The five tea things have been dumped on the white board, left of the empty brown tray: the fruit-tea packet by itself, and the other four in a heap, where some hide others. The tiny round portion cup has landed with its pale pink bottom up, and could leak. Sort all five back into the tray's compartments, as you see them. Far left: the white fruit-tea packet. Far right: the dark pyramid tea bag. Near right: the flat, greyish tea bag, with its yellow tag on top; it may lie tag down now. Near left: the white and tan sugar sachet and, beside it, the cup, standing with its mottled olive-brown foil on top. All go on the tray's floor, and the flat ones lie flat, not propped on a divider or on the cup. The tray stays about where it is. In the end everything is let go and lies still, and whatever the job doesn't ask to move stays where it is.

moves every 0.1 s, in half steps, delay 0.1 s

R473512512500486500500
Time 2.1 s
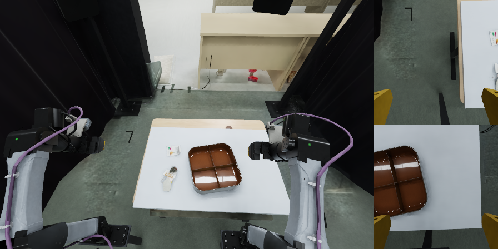C550 R577640328504590544600499492093 L399637339504587549600499493093

R444526527498474500500
R406544546498456500500
R383550562500444500500
R374556573500436500500
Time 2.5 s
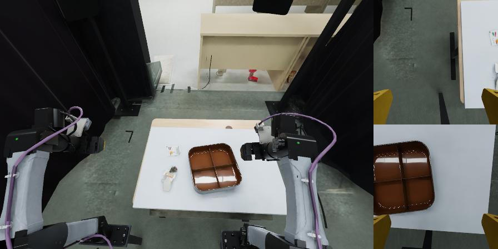C550 R568645331498591542600500506093 L399637339504587549600499493093

R368558579502434502500
R362558580502430504500
R358556578505430508500
R356554576507428509500
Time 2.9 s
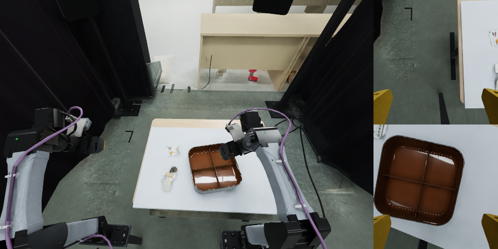C550 R548656342485593535592500539093 L399637339504587549600499493093

R354550575509428511500
R350544577511426513495
R346536579515424515495
R344534579516424519493
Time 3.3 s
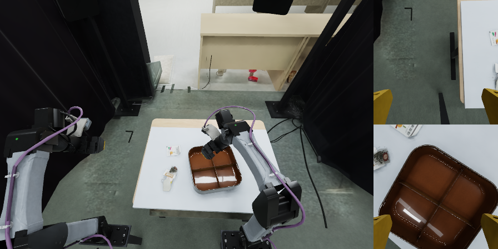C550 R527668352473593525573503568090 L399637339504587549600499493093

R344538573514422519500
R343544569514424519494
R347550563512424519500
R356566552509432517500
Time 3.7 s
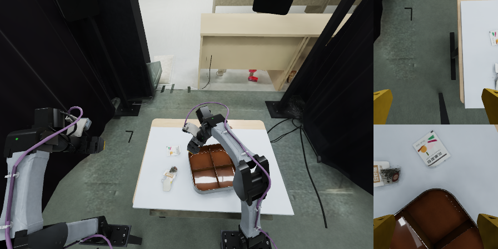C550 R505678365461591517545503589082 L399637339504587549600499493093

R367582543507438515500
R388596528503450514500
R401602520501458512500
R423582513501468512500
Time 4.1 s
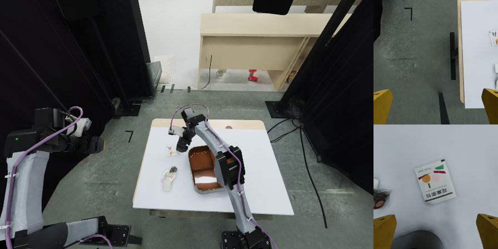C550 R487693374454589508519501598081 L399637339504587549600499493093

R435560512501476514500
R454526504501482512500
R464502501503488512500
R474494496501490510500
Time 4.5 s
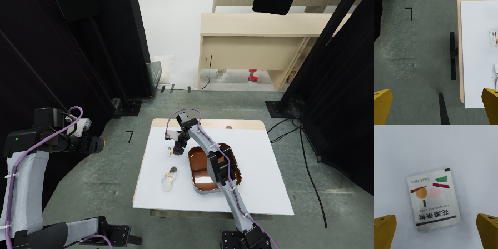C550 R481704377453588504511501599081 L399637339504587549600499493093

R475494492499490510500
R475494490499492510500
R477496490499492508500
R481500490497494506500
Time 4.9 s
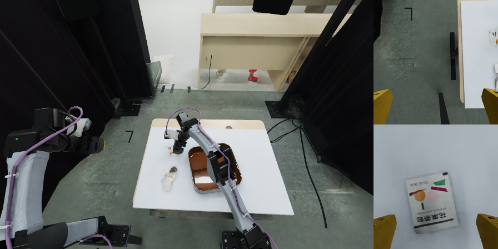C550 R480703377451587504510500600081 L399637339504587549600499493093

R485502491498494504500
R494504495
R500506496
R504506500
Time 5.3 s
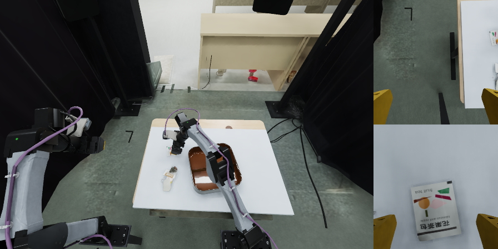C550 R477702376448586503506501600081 L399637339504587549600499493093

R504506500
R504504500
hold
R504498500
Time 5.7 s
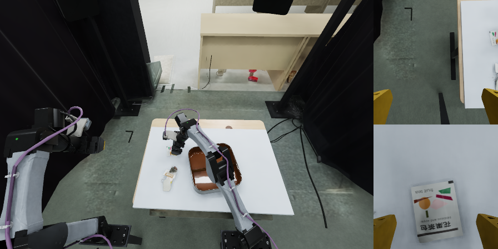C550 R477704376448586502506501600081 L399637339504587549600499493093

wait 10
R500520500500502504500
R496540502501502508500
R492544505503502510500
R483518517509502513500
R480498526513502513500
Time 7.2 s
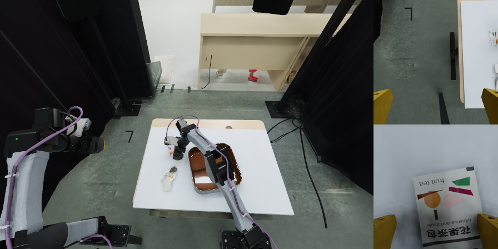C550 R479714373450587498506506600081 L399637339504587549600499493093

R484496521511502511500
R489502515507502507500
R491508509502502506500
R495506506
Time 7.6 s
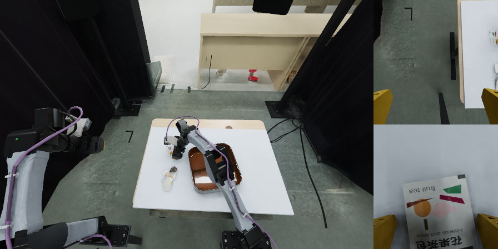C550 R477715375447585501506502600081 L399637339504587549600499493093

R496506504
R496506502
R496506502
R496506502
R496506502
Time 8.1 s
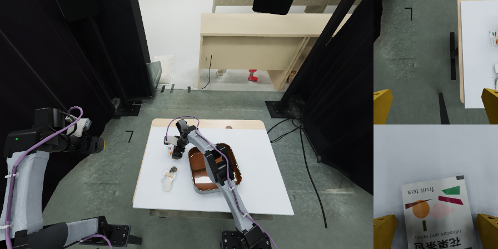C550 R477715375447584502506501600081 L399637339504587549600499493093

R498506502
R498506502
R498506500
R498506500
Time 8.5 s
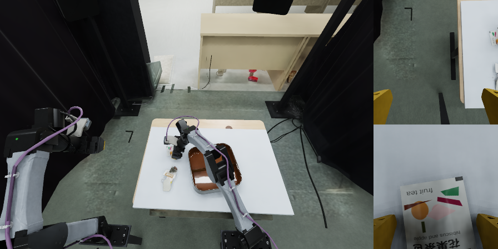C550 R476715376446584502506501600081 L399637339504587549600499493093

R500506500
R500506500
R500504500
R500506500
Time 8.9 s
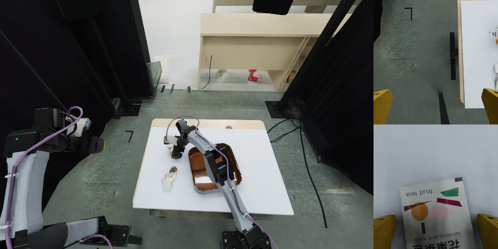C550 R476715376445584502507501600081 L399637339504587549600499493093

R500506500
R502504500
R502504500
R502504500
R502504500
R502504500
R502504500
R502504500
R502504500
R502504500
R502504500
R502504500
R502506500
R502506500500500498495
R502506500500500498495
R502506498500500498492
R501506494500500498492
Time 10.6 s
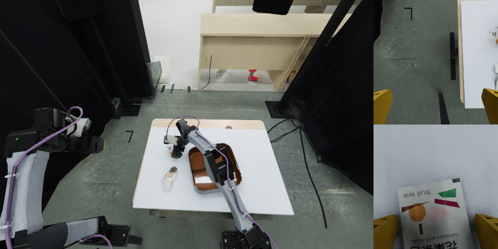C550 R476715376445583503507501600076 L399637339504587549600499493093

R501504494500500498492
R501504492498500498492
R503504492498500496492
R505504494498500496492
